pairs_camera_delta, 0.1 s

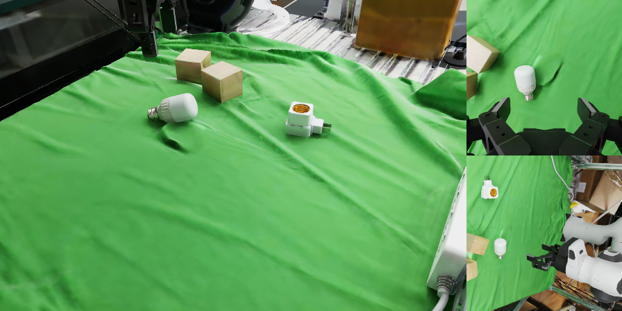R -111 -178 603, 4 78 63, -18 62 -76, 85. Camera 418, -3 -78 -62

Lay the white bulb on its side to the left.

position x=+4 y=+3 z=+39 rotation rx=-0.5 ry=-2.9 rz=-1.2
